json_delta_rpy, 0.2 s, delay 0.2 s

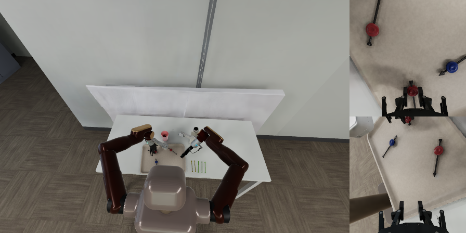R 418 -73 90, -29 56 -78, 79 -33 -53, 28. L 468 166 23, -5 -13 -99, -95 31 1, 21. Camera -118 -35 1232, 63 4 -77, 7 -100 1

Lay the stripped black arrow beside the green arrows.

{"right": {"position": {"x": -1.3, "y": 7.6, "z": -0.6}, "grip": 0.43}, "left": {"position": {"x": -10.3, "y": -25.8, "z": 7.1}, "rotation": {"roll": 0.3, "pitch": -0.3, "yaw": -1.9}, "grip": 0.16}}
